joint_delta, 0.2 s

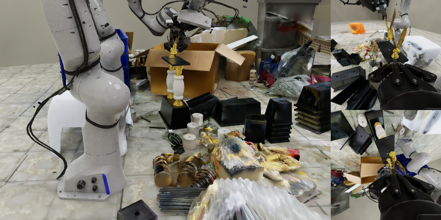R joints 35 -16 5 -121 47 117 -63, 327 104 445, -19 66 -73, -96 1 26, 4. L joints -11 -21 29 -146 -45 87 -48, 321 244 326, -22 -89 -40, -97 24 0, 0. Camera 113 -1140 575, 11 92 -37, 99 -12 0

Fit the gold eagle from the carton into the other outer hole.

R492507493506473490476496 L490543502503505518538499
